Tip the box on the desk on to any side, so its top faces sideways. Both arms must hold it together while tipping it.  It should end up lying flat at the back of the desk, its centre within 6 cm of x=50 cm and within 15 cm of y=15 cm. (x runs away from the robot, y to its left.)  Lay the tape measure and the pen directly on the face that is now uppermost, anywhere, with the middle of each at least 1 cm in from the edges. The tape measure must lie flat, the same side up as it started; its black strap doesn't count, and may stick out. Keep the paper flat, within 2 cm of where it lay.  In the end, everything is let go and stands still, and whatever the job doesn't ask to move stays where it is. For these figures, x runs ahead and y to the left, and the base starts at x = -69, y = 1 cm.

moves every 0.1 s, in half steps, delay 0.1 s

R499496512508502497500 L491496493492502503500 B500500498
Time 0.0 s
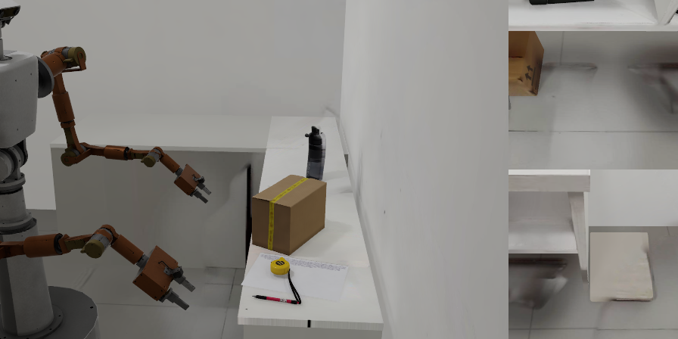C520 R456717591575565493492498400084e317686599 L451737817572569494492499400084e314688832 E500534

R496492530516504495500 L483492485484502503500
R495492533518504495500 L481492483482502503500
R496494530516502495500 L485492485486502503500
R496494530516502495500 L485490485486502503500e495492535
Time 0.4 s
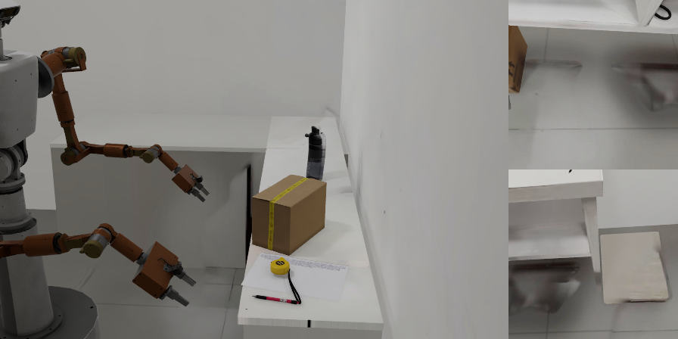C520 R455715596577563498490510401084e316687601 L448735812570569483490486401084e313688837 E500534

R494490531517504493500 L481488483482502503500e493492541
R495490533519504492500 L481488487482502503500
R496492530516504495500 L485490489486502503500
R496490528516504495500 L485488487486502505500
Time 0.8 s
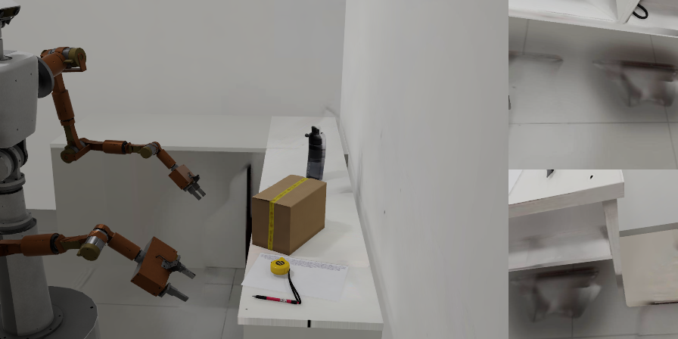C520 R455714601580560503488521403084e314687604 L445733810568569475489476404084e312686842 E500534

R494488531518504495500 L483486485482502505500
R494488531518504495500 L483484485482502503500
R496488528518504495500 L485486487484502503500
R496488526518504495500 L485486487484502503500
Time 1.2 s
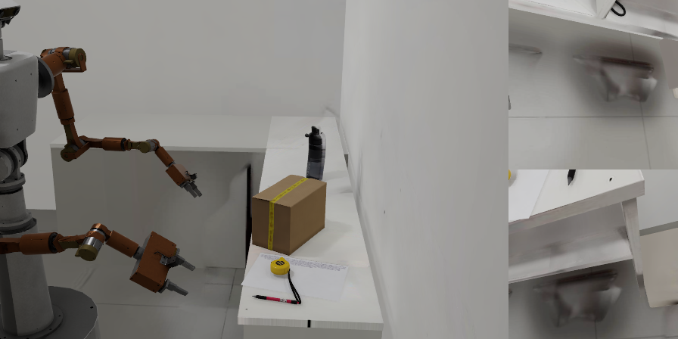C520 R454711606582556508486534407084e312688608 L441730806565567465488463408084e310685846 E500534

R494486529518504495500 L483484485482502503500
R494486531517504493500 L483484483482502503500
R496488528517504493500 L485486487484502503500
R496486526518504495500e486502501 L485484487484502505500
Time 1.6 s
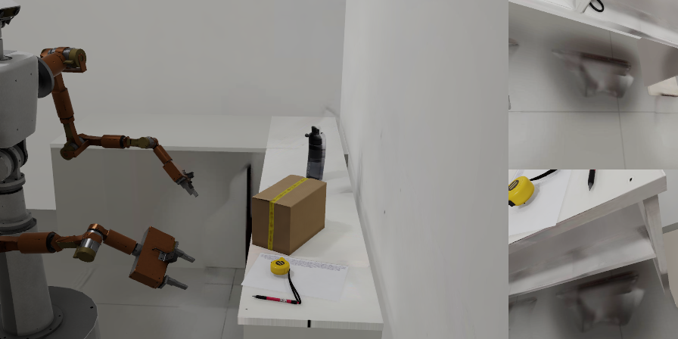C520 R454709611585551512485546412084e309688611 L437727803562564455487451414084e309684850 E500534

R494484527520504494500e486502499 L485482487482502505500
R494484529520504494500 L485480485482502503500
R496486524516504495500 L487484489484502503500
R496484524516504495500 L487484489484502503500
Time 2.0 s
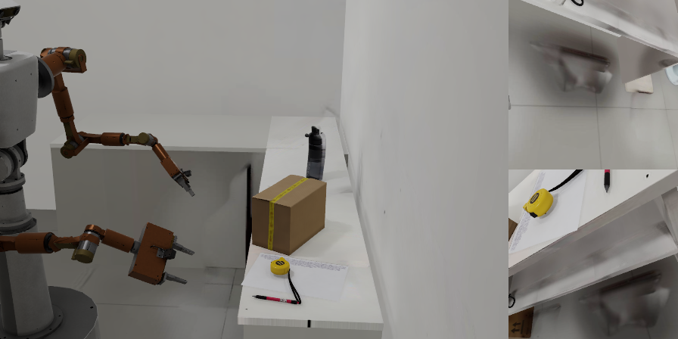C520 R453705615587546516484557420084e307688612 L434723800559560445487440421084e308683853 E500534

R494482527520504494500e484502499 L485480487482502503500
R494482529519504492500e484502495 L485480485480504506500
R496486522516504495500 L489484489484502503500
R496486522518504495500 L489482491484502503500
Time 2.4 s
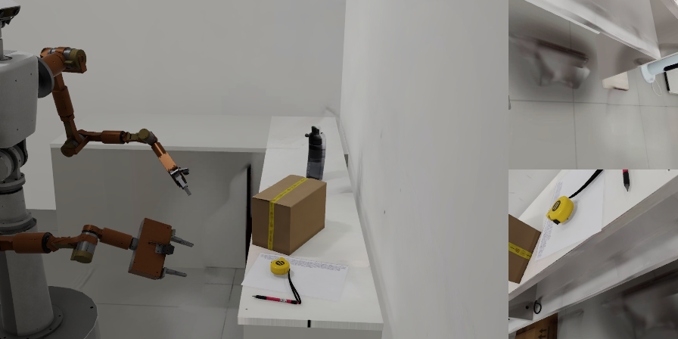C520 R452702619589541519484568428084e304688613 L431719797556554437487431429084e307682856 E500534

R496482524519504492500 L485480487482502505500
R496482524520504494500e486502497 L485478485480502506500
R496484520516504495500e487502491 L489482489484502503500
R496484520516504495500 L489482491484502503500
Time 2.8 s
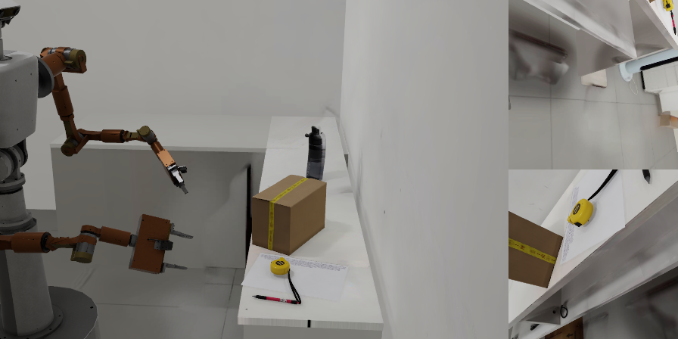C520 R452699625592534522486577438084e302689614 L428715794553546429488421439084e306681857 E500534

R496482522520504494500 L487478489482504503500
R496480524521504492500 L487478489480504506500
R495484518516504495500 L491482491484502505500
R495482516516504495500e489502491 L491482491486502503500
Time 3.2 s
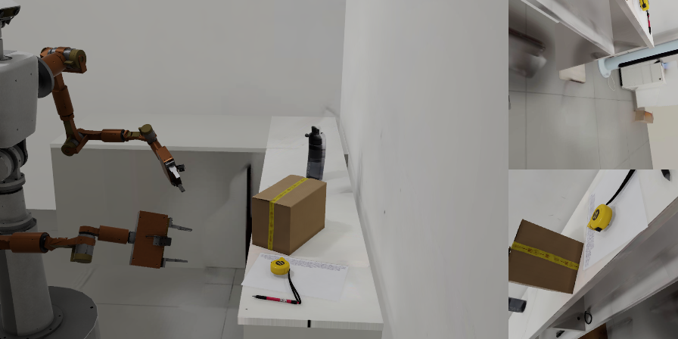C520 R452694627594527523488585449084e300689614 L425711792550539422489414450084e305681857 E500534

R496480520520504494500e487502485 L489478489482502503500
R494480523520504494500 L487476489480502506500
R495484516516504495500 L491482493486502503500
R497482514516504495500 L493480492484502503500
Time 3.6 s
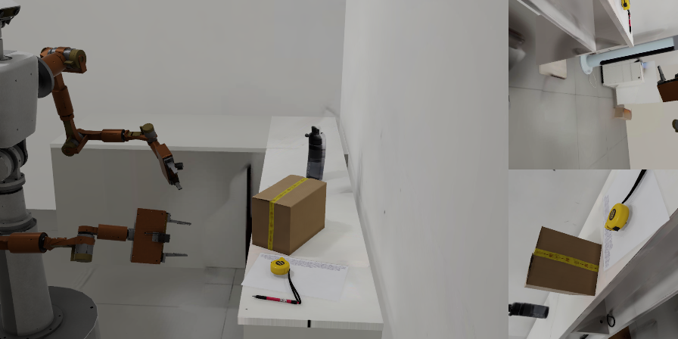C520 R451690630595520523490591460084e298689614 L423707791547531417491409461084e305682857 E500534

R495478518520504494500 L491476491480502506500
R496478520524504494500e491502489 L491474491480502506500
R497484514516504495500e492502481 L493482492486502503500
R497484512514504495500 L493482492484502503500
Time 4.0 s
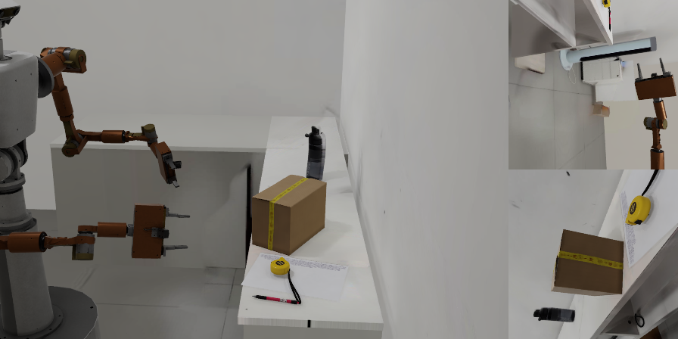C520 R451686635596513523493596473084e297689613 L421702789544521413493404473084e305682855 E500534

R495478512520504494500 L491474493480504504500
R495476514521504492500 L491472493478504504500
R497484512516504495500 L496482494486502503500
R497484508516504497500 L498480494486502503500
